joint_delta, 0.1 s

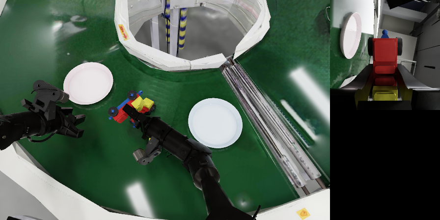R joints 24 120 -66 -55 -59 -68, 408 69 153, 37 93 -6, -18 13 97, 31. L joints -12 80 -54 -7 32 9, 362 212 137, 60 -15 -78, 24 97 -1, 37. Camera 168 -115 748, 41 13 -90, 27 -96 -1

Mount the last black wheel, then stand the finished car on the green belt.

R499499504500509502469 L503507515520460473501
